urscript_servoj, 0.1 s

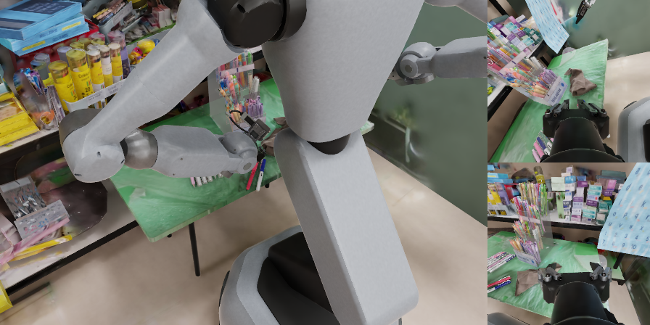R joints -118 51 44 115 30 -5 -12, 313 -328 208, 81 22 -55, 28 -96 4, 90. L joints 47 -40 60 -108 -8 18 -28, 256 3 112, 55 -57 -61, -84 -34 -43, 22. Camera -542 531 968, 61 -37 -70, -52 -86 0
servoj([-2.0595, 0.8949, 0.7722, 2.0156, 0.5277, -0.0801, -0.2107]) # right
rq_move(0) # right
servoj([0.8218, -0.7011, 1.0501, -1.8908, -0.1340, 0.3117, -0.4886]) # left
rq_move(191) # left

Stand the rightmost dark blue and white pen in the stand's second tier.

servoj([0.9079, -0.7056, 1.0200, -1.8676, -0.2466, 0.2573, -0.5520]) # left
